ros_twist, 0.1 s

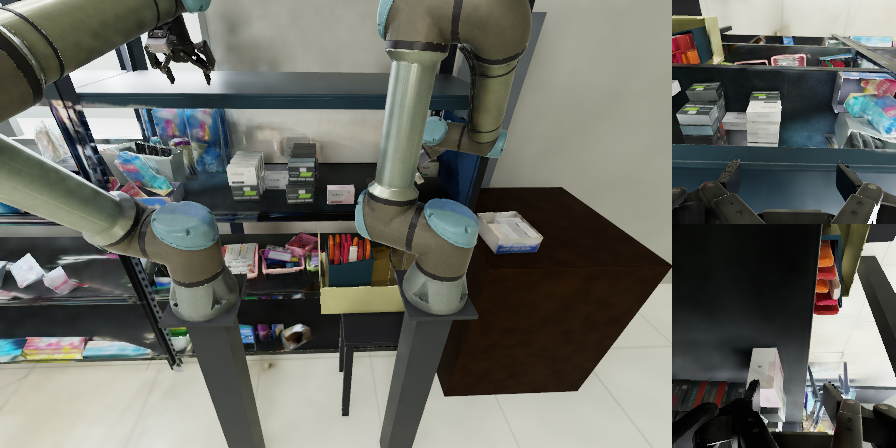R 431 -171 202, 9 76 -65, -100 8 -4, 61. L 366 334 541, 47 -1 -88, 0 100 -1, 88. Camera -565 3 697, 84 -5 -54, -5 -100 2

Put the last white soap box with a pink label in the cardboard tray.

right_twist: {linear: {x: 0.096, y: 0.174, z: -0.008}, angular: {x: -0.07, y: 0.14, z: 0.29}}
right_gripper: {position: 0.061}
left_twist: {linear: {x: 0.000, y: 0.000, z: 0.000}, angular: {x: 0.00, y: 0.00, z: 0.00}}
left_gripper: {position: 0.088}
